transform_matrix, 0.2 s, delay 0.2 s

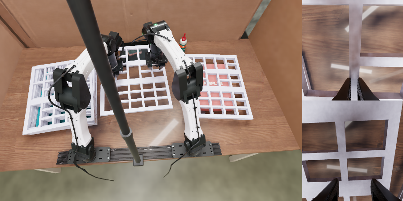R 391 -92 184, 6 -1 -100, 3 -100 1, 38. L 378 119 152, 6 0 -100, 6 -100 0, 8. Camera -162 -45 873, 47 -2 -88, -5 -100 -1
right matrix: 0.998 0.033 0.061 0.391 0.033 -0.999 -0.006 -0.092 0.061 0.008 -0.998 0.184; gripper: 0.038
left matrix: 0.996 0.063 0.063 0.378 0.063 -0.998 0.003 0.119 0.063 0.001 -0.998 0.152; gripper: 0.008

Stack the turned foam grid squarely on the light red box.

right matrix: 0.998 0.034 0.061 0.391 0.035 -0.999 -0.004 -0.092 0.061 0.006 -0.998 0.184; gripper: 0.039
left matrix: 0.997 0.034 0.065 0.381 0.034 -0.999 0.001 0.105 0.065 0.002 -0.998 0.153; gripper: 0.000
